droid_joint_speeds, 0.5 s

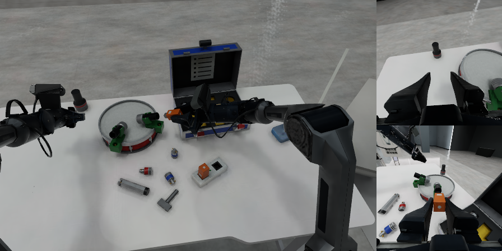R joints 14 121 -74 -82 -49 49, 444 -20 133, 34 87 -35, 93 -36 2, 23. L joints 0 102 -57 -12 -2 17, 470 322 135, 77 5 -64, 0 -100 -7, 45. Camera -107 13 723, 65 -8 -76, -10 -99 2

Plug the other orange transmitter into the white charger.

[0.09, -0.26, 0.30, 0.26, 0.35, -0.17, 1.00, 0.02, 0.37, -0.20, 0.28, -0.43, -0.35, 0.49]
